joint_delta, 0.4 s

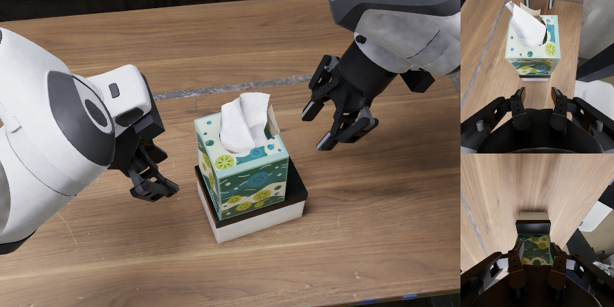R joints 9 5 -9 -128 33 122 14, 505 -163 197, -9 45 -89, -98 -18 1, 51. L joints -16 -8 2 -145 -43 142 54, 457 79 201, 10 -46 -88, -98 -20 0, 51. Camera 15 45 879, 56 -8 -83, -14 -99 0

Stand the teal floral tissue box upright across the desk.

R496535500531530480468499 L491531500517452514532499
